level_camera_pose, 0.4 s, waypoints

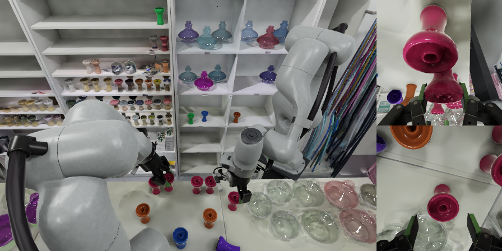R 206 810 504, 0 100 0, -30 0 95, 80. L -88 828 589, 51 85 -10, 17 1 98, 54. Camera 1136, 0 65 76, 100 0 0
R552703376500600500470500595080 L478707397551585490517501598054

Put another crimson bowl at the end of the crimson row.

R552706376500600500470500595080 L479709397552585490518500598015
